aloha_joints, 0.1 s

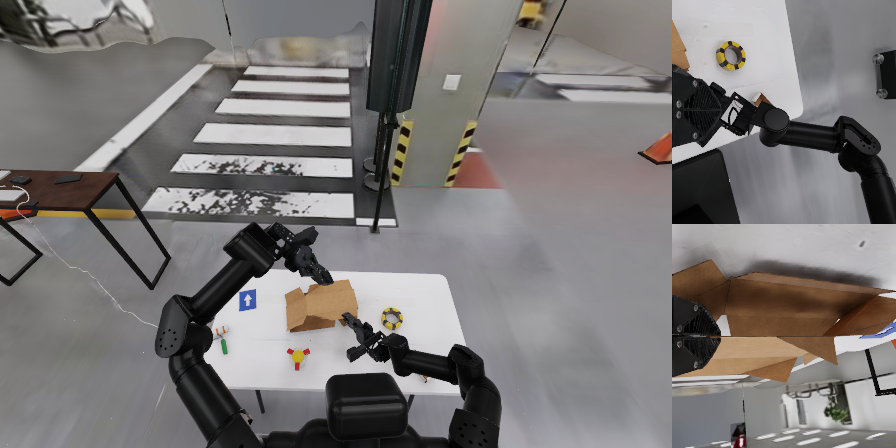R joints -57 -34 102 -86 10 18 -21, 545 11 94, 73 61 -30, 33 7 94, 3. L joints -102 48 -72 -93 47 39 -84, 452 83 519, -17 -70 -69, -97 24 0, 0. Camera -52 58 1299, 70 1 -71, 3 -100 2
[-1.779, 0.845, -1.249, -1.618, 0.829, 0.684, -1.470, 0.00, -0.990, -0.589, 1.777, -1.496, 0.174, 0.316, -0.365, 0.03]

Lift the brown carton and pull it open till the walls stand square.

[-1.779, 0.845, -1.249, -1.618, 0.829, 0.684, -1.470, 0.00, -0.993, -0.675, 1.777, -1.511, 0.212, 0.220, -0.365, 0.00]
